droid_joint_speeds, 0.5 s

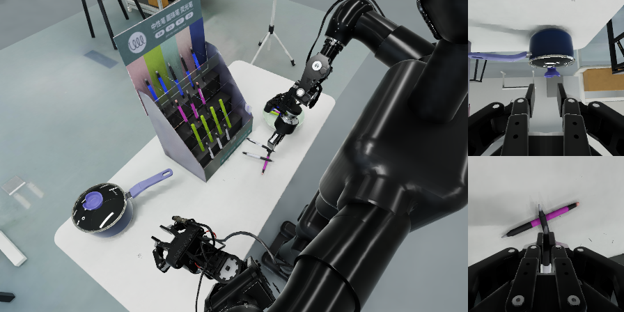R joints 91 -18 -37 99 -11 -2 -21, 303 -85 71, 15 30 -94, 4 95 31, 10. L joints -95 77 64 -118 84 38 29, 365 413 209, 87 8 -49, -7 100 4, 30. Camera 103 451 860, 32 -45 -84, -82 -58 0

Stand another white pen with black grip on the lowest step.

[-0.40, -0.56, 0.30, 0.32, 0.42, -0.37, 0.62, 1.00, 0.00, 0.00, 0.00, 0.00, 0.00, 0.00, 0.00, 0.66]
